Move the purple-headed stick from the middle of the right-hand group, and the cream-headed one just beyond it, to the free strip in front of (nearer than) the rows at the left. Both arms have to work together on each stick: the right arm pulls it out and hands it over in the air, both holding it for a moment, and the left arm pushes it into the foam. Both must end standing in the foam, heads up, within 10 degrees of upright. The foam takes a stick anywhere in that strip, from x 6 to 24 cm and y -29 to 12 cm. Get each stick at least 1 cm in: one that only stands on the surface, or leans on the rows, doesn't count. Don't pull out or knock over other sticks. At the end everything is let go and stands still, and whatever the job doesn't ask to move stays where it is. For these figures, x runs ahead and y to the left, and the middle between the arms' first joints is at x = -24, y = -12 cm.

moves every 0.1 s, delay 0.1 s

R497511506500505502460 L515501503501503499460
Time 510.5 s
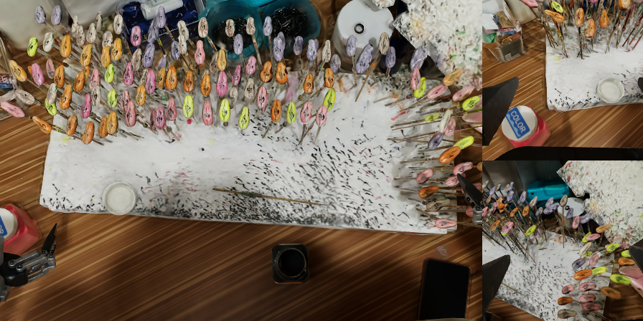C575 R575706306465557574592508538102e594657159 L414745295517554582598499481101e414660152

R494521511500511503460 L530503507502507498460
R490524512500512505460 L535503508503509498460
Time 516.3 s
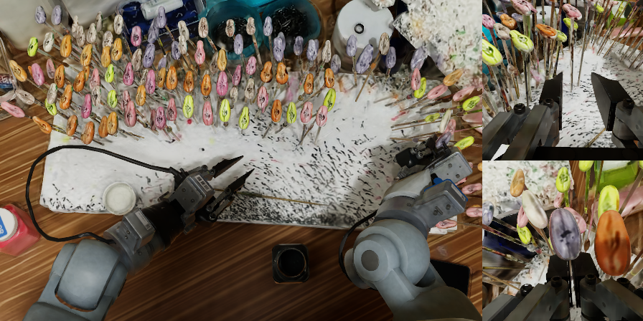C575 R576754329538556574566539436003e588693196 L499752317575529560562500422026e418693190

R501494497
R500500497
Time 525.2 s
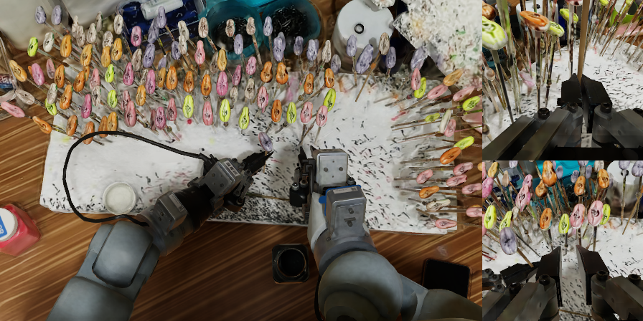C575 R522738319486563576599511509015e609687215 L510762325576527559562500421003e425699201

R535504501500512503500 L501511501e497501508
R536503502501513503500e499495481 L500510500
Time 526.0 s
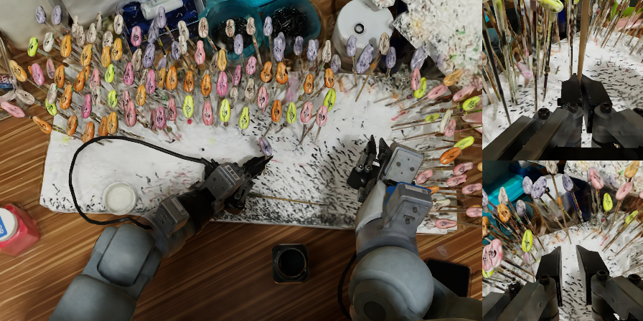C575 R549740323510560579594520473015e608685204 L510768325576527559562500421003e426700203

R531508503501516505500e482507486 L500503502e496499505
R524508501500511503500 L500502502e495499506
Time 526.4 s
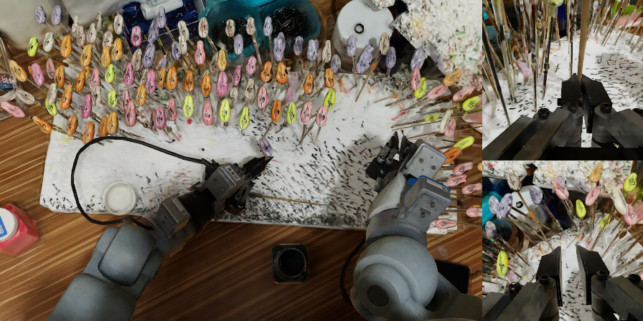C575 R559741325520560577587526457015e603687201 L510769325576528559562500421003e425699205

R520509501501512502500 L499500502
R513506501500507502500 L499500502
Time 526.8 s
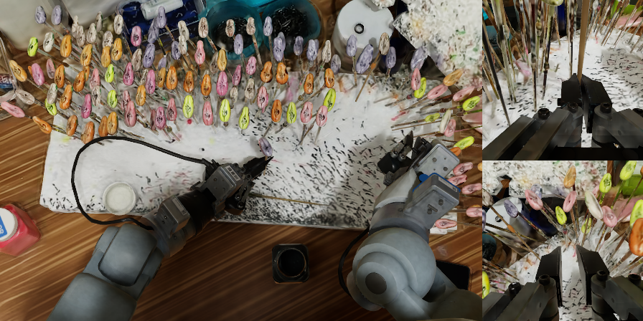C575 R565744326527560575580529447015e599689200 L510769325576528559562500421003e425699205

R510505502500507501500
R509504501500505501500
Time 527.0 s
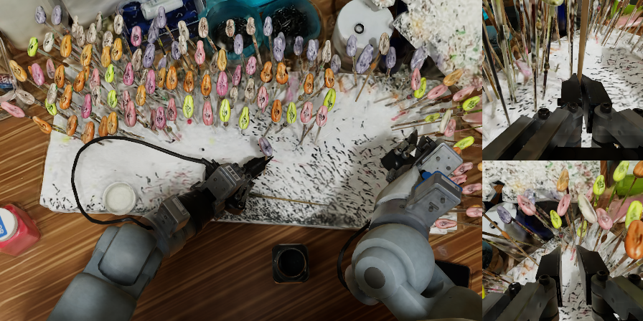C575 R566745326531560574577530444015e598690201 L510769325576528559562500421003e425699205

R508503502501504501500
R507504501500504501500 Le495499503
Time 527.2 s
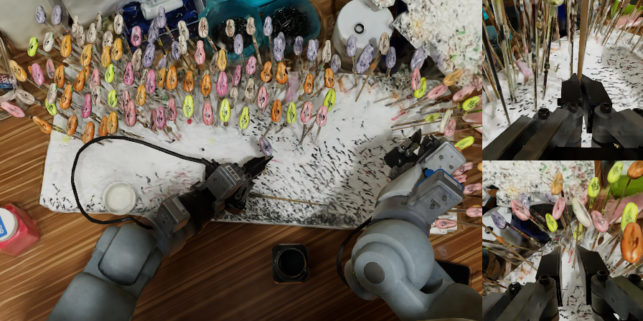C575 R568745327532560573575531442015e597691201 L510769325576528559562500421003e424699205

R506504501500504501500e489505498 Le495499503
R507504501500505501500e488505497
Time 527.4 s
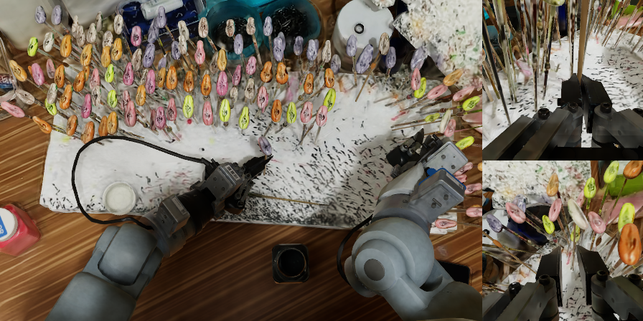C575 R569745327533560572573532440015e595692200 L510769325576528559562500421003e424699205

R505504499500503500500
R503502499
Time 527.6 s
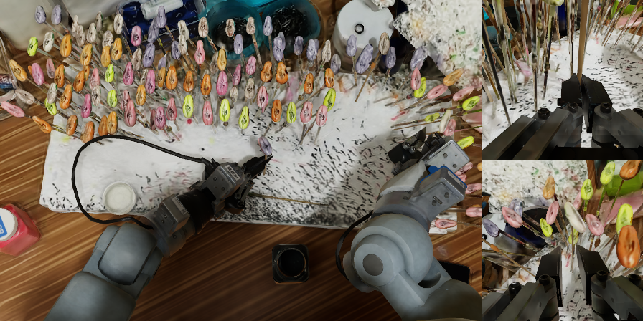C575 R570746327535560572572532438015e594692200 L510769325576528559561500421003e424699205

hold
hold
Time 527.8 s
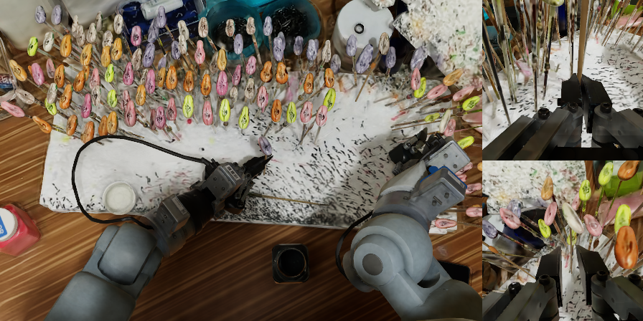C575 R570746327535560572572532438015e593692200 L510769325576528559562500421003e424699205

hold
hold
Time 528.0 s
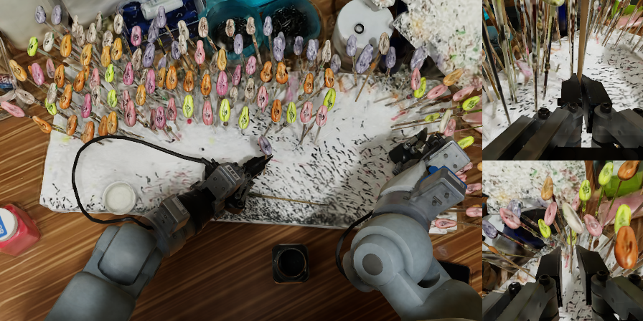C575 R570746327535560572572532438015e593692200 L510769325576528559562500421003e423699206

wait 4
R507511509500503501500 L500500500500500500523
R514520518500505501500 L500500500500500500523
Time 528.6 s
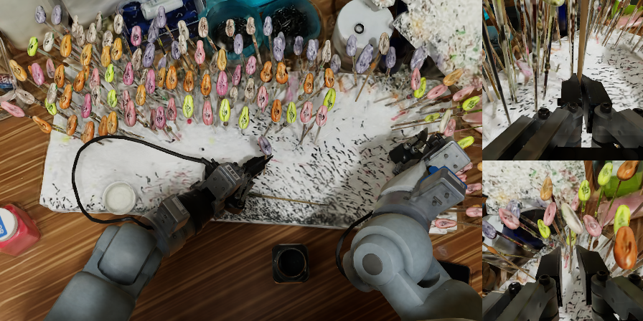C575 R571748328536561571571532437015e592693201 L510769325575528560562500421006e423699206

R513516516500504500500 L501500498500500500518
R510513514500503499500 L494497492500500500506
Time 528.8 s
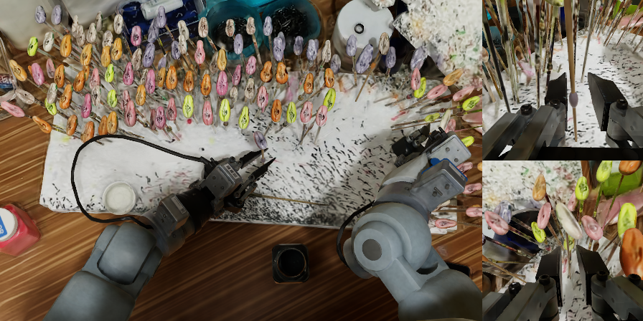C575 R574751332538560570569532435015e591695204 L510769326575527560562500422023e423699205

R509514515500503500500 L486494486
R508510513 L479492482
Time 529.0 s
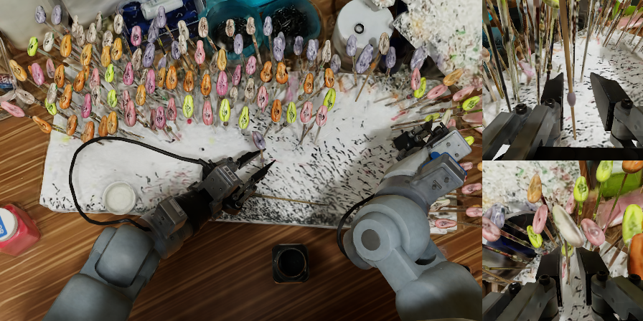C575 R575754335540561569567532433015e590696206 L507768323575528560562500422024e421698203

R505504507 L479491481
R501501503 L486494486
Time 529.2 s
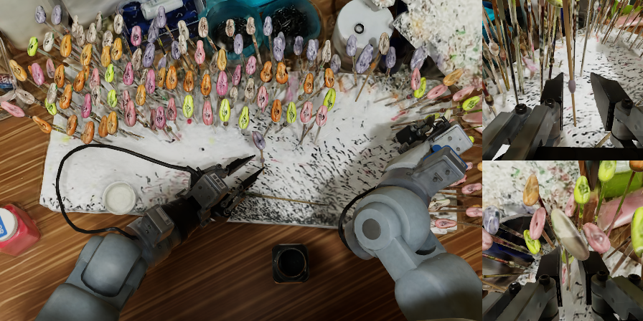C575 R577755336540560569567532433015e589696207 L502766319575528560562500422024e418696200

R500500502500500500486 L496497493
R499499502500500500486 L501498498
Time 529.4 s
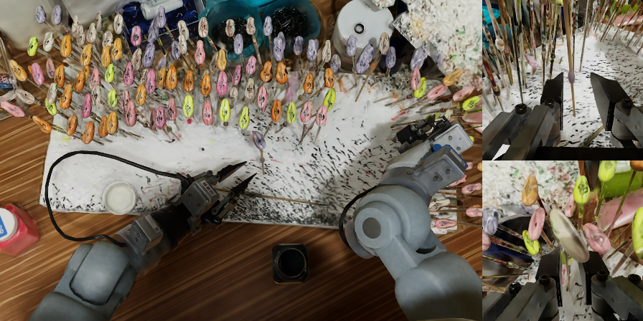C575 R577756336540560569567532433008e589696207 L501765318575528560562500422024e416695198

R499499501500500500493
L501501498
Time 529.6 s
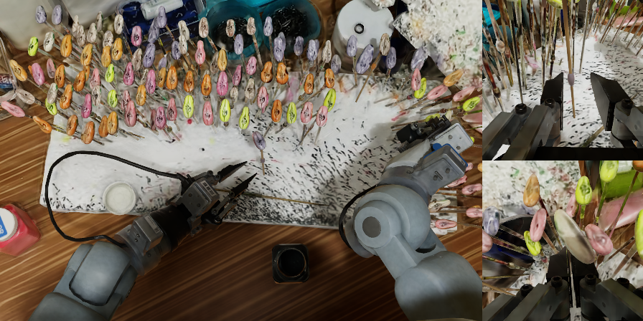C575 R577756336540560569567532433003e589697208 L501765318575527560562500422024e416695198

L501501498
L501501498
R501492499
R502486497
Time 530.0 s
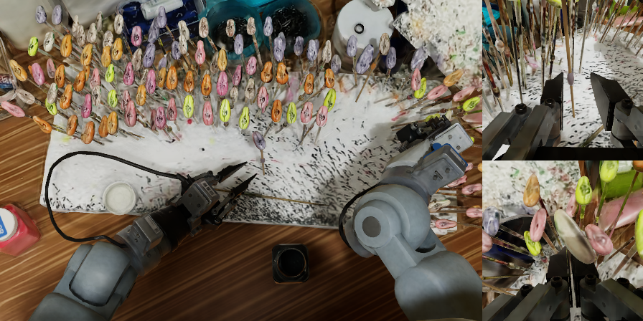C575 R577755336540561569567532433003e589696208 L501765318575527560562500422024e416695198

R503487497
R503490496
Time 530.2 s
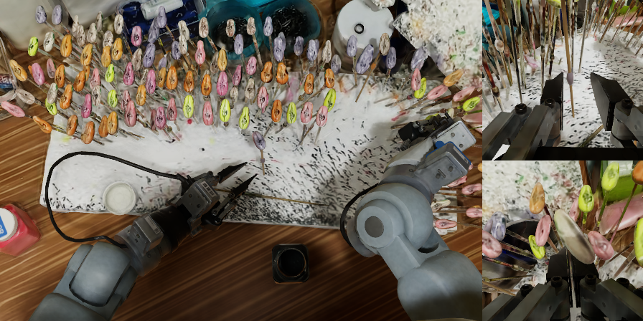C575 R577752336540560569567532433003e590696207 L501765318575527560562500422024e416695198

R503491496
R503491496
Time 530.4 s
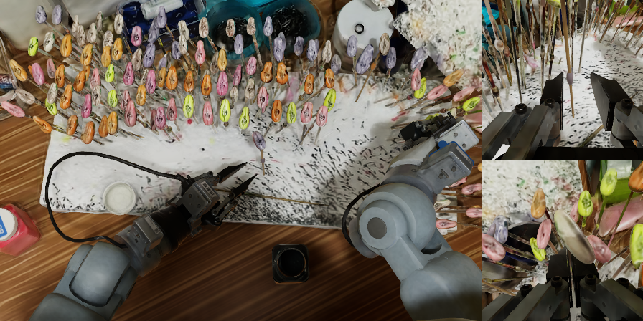C575 R577750336540560569567532433003e591696207 L501765318575527560562500422024e416695198

R503493496
R503494497
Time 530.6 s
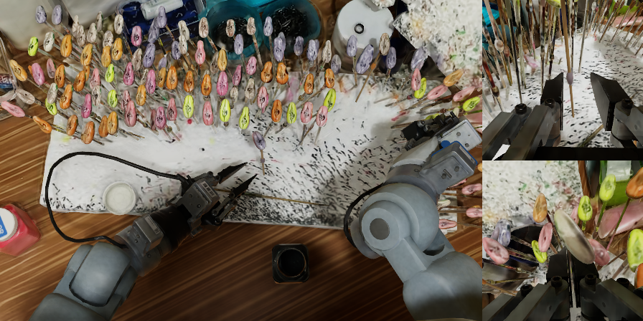C575 R578748335540560569567532433003e591695206 L501765318575528560562500422024e416695198

R503494497
R503494497
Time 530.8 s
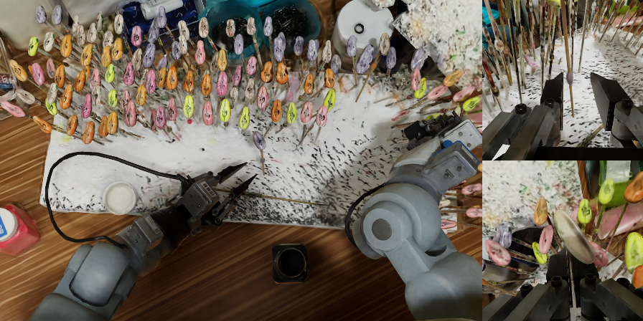C575 R578747335540560569567532433003e592695206 L501765318575527560562500422024e416695198

R502494496
R502496497
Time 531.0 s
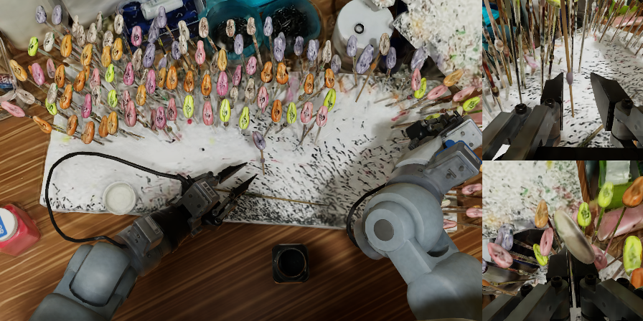C575 R578746335540560569567532433003e592695206 L501765318575527560562500422024e416695198

R502499498e497500495
R502500498e497500495
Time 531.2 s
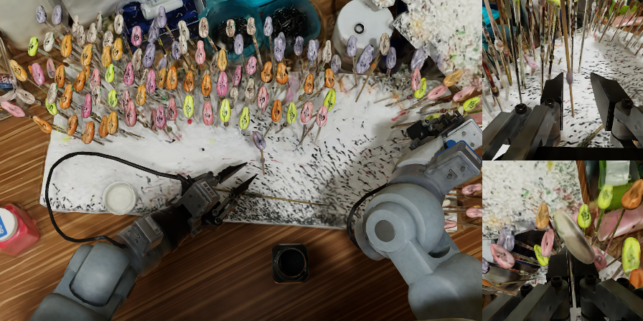C575 R578745335540560569567532433003e592695205 L501765318575527560562500422024e416695198

R501500498
hold
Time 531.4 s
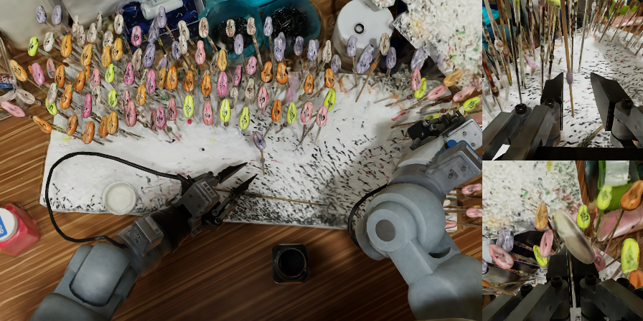C575 R578745335540560569567532433003e591695205 L501765318575527560562500422024e416695198

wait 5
R486497493499493498498 L506497492
R473494487498485497498 L513494484
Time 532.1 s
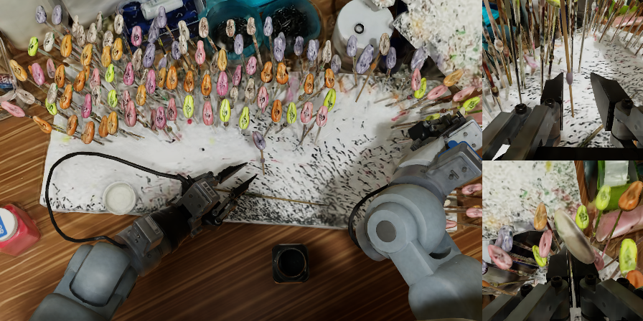C575 R577745334539560570570531435003e593694204 L502765317575528560562500422024e416694197

R475496488498487498498 L512494486
R476495489499488497498 L513493490
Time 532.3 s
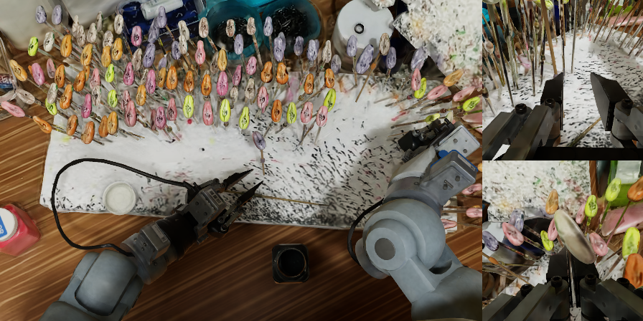C575 R572744330533561573576528442003e596692202 L505764313576528559562500421024e417694195

R469494489498485496498 L515492491
R476498490498488497498 L514493492
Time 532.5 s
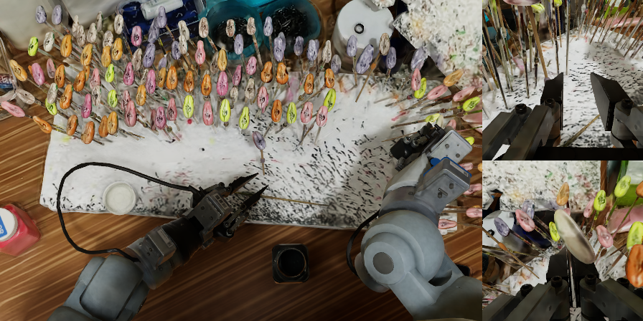C575 R566743328527561575583525450003e598690201 L508763312575528560562500421024e417694193

R475497492499488497498e507493494 L514493496
R469497490498484496498e509492494 L517493498
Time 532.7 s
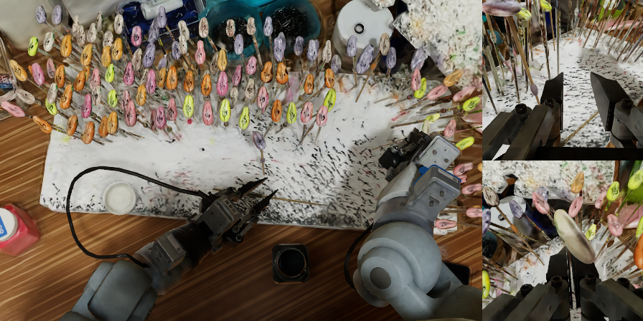C575 R562742327523560577587522457003e600688200 L510762311575528559562500421024e418694192

R476498491498488498498 L515493498
R477498493498488497498 L516493499
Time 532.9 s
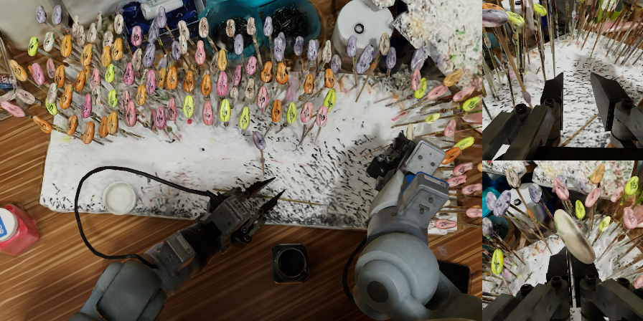C575 R556742324516561577591520465003e602687199 L514760310576528559562500421024e420694192

R468499493498484496498 L520493501
R476499496499489498498 L516493500
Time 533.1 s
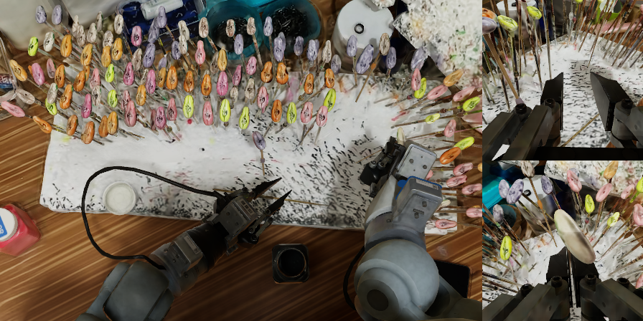C575 R550742322509562578595517475003e604686200 L518760310575528559562500421024e421695192

R477498497499488497498 L505496501
R468498496499484495498 L499499503
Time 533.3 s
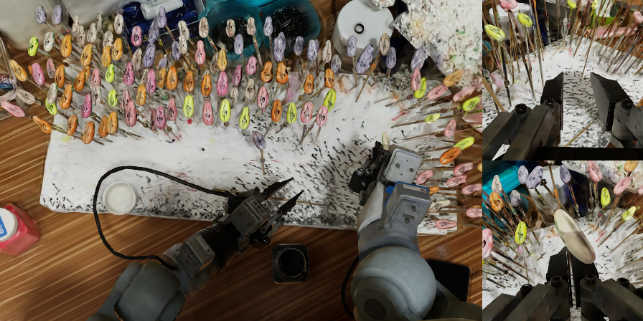C575 R546742321505563578597514482003e606685201 L520759310576528559562500421024e422695192

R476498497499489498498e503500504 L499499502
R479499498499490498498 L499499502
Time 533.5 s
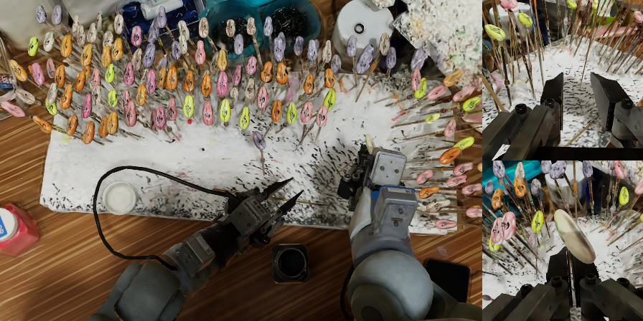C575 R540741320499563577599512492003e607685202 L520759310576528559562500421024e422695192

R478499498499488497498 L499499502
R476499498499488497498
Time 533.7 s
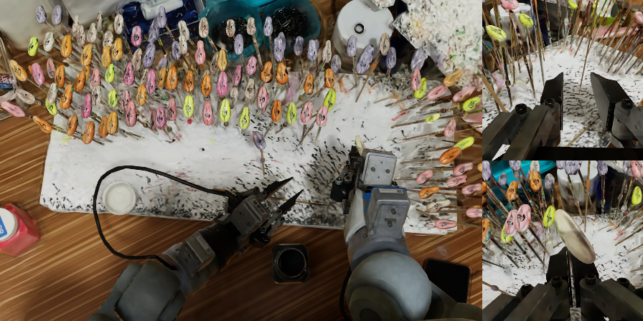C575 R535742319494564576600510500003e608685204 L520759310576528559562500421024e422695192

R487497500500493498498
R488498500500495499498
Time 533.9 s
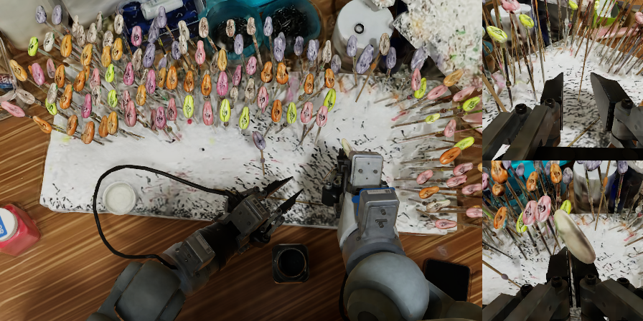C575 R532741319491565576600508505003e608685205 L520758310576527559562500421024e422695192

R487499500499494499498
R487499501499494499498
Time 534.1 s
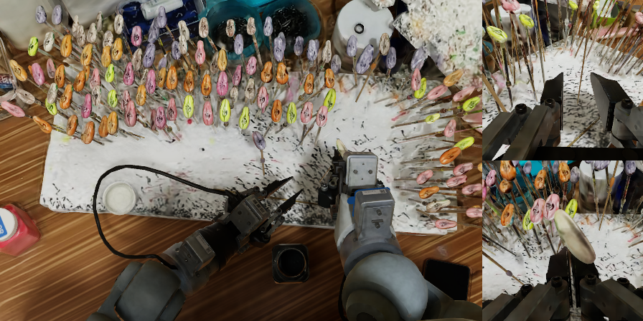C575 R530742318489566575599507509003e609685206 L520758310576527560562500421024e422695192

R490498502500495499498
R492499501500496499498
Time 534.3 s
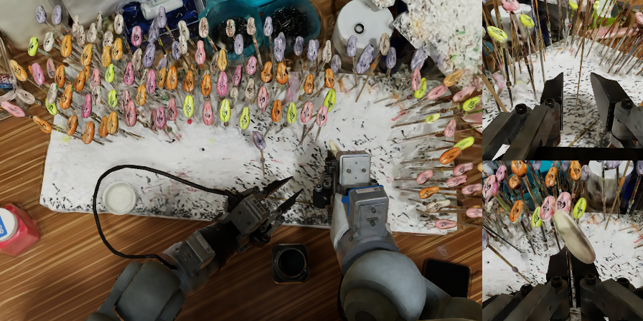C575 R528742318487566574599506512003e609685208 L519758310575527560562500421024e422695192

R493499501500496499498
R493499501500496499498
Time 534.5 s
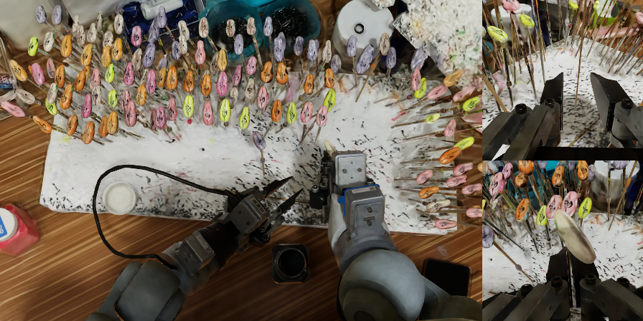C575 R526742318485566573599506515003e609685208 L519758310575528560562500421024e422695192

R493498501500496499498e507498512
R493498501500497500498e508498513
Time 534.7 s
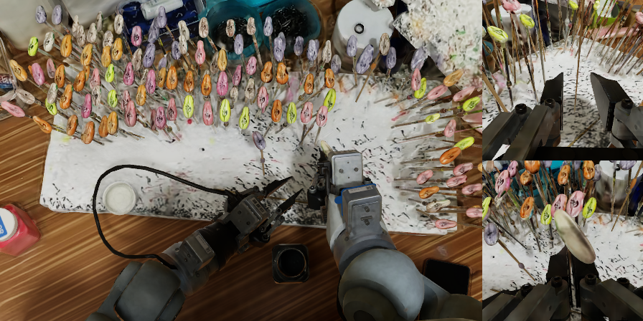C575 R525742317484567573598505518003e610685210 L519758310575528560562500421024e422695192

R496498502
R498499501
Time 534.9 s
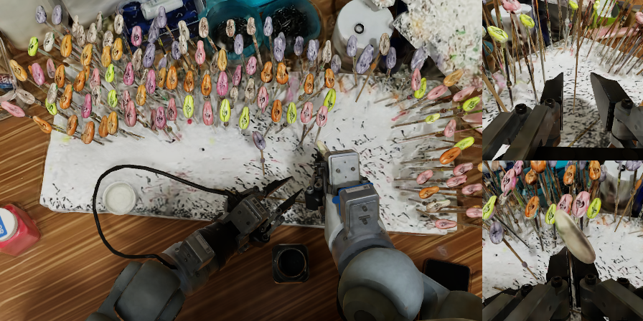C575 R524741318483567573598505519003e611685212 L519758310575528560562500421024e422695192

hold
hold
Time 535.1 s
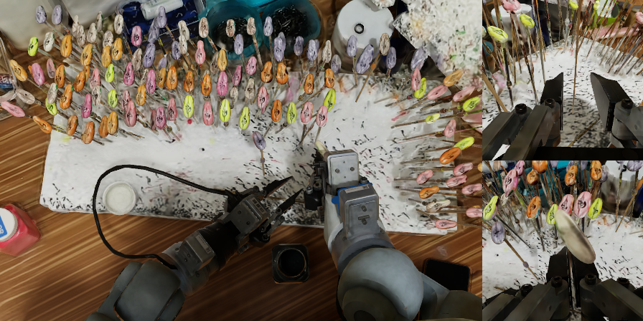C575 R524741318483566573598505519003e611685212 L519758310575528560562500422025e422696192

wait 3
L508504506499500500500
L514507511
L517507511
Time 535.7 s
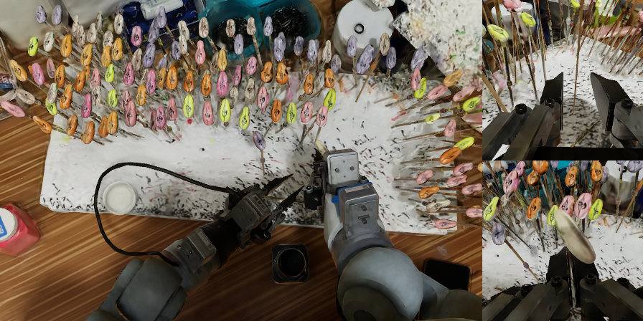C575 R524741318483566573598505519003e611685212 L522759313575528560562500422025e424697194

L511506505
L509505504
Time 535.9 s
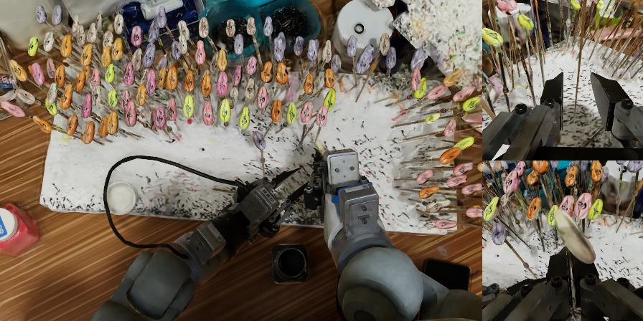C575 R524741318483566573598505519003e611685212 L524760315575528560562499422025e426698196

L509505504
L509505504
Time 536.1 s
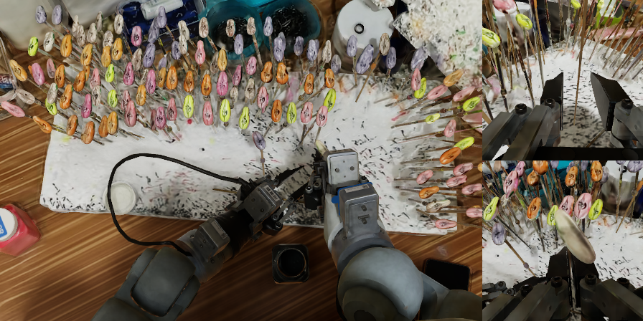C575 R524741318483566573598505519003e611685212 L525761316575528560562499422025e427699197

L508505503e499502511
L507504503e498502511
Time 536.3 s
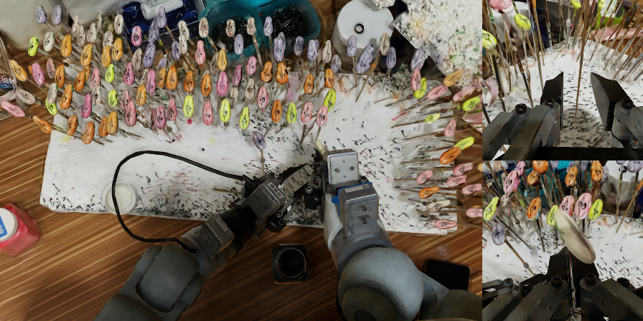C575 R524741318483566573598505519003e611685212 L527762317575528560563499422025e428699199

L506504502
L506504502
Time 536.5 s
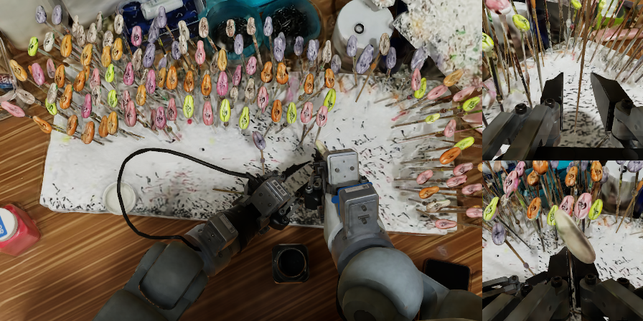C575 R524741318483566573598505519003e611685212 L527762318575528560562500422025e428700201

L507503502
L505502501499500500475
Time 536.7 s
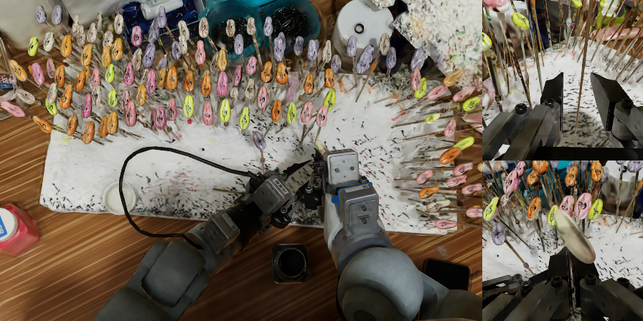C575 R524741318483566573598505519003e611685212 L528763319575528560562499422025e428700202

L503502499499500500475e497500504
L502500499500500500485e497500503
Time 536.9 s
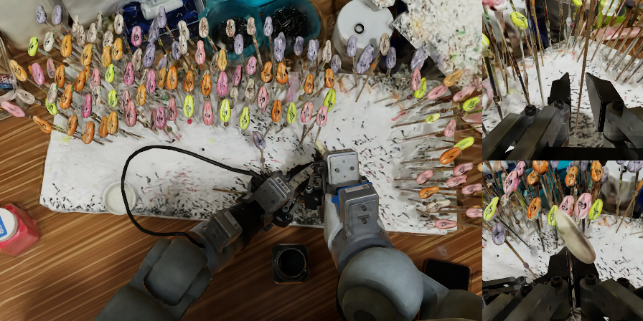C575 R524741318483566573598505519003e611685212 L529763318575528559562498422003e428700202

hold
hold
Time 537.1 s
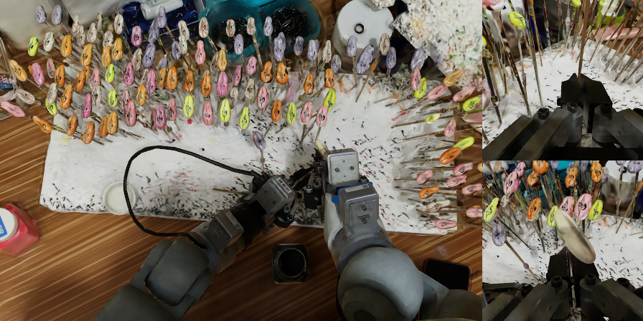C575 R524741318483566573598505519003e611685212 L529763318575529559562499422003e428700203

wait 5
R500501500500500500514
R500501500500500500513
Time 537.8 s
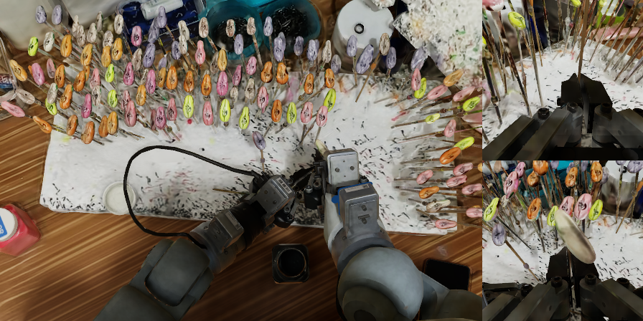C575 R524741318483566573598505519005e611685212 L529763319575528560562499422003e428700203

R500500500500500500510
hold
